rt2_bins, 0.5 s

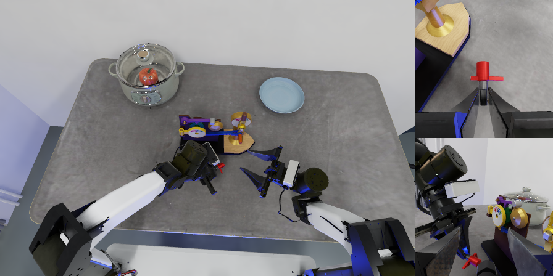R 322 -92 188, 37 93 5, 93 -37 4, 55. L 323 6 90, 34 -51 -79, -86 -51 -4, 10. Camera 67 23 820, 46 1 -89, 5 -100 1

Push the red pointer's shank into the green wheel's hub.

0 84 141 132 93 100 150 175 106 134 163 150 119 76 255
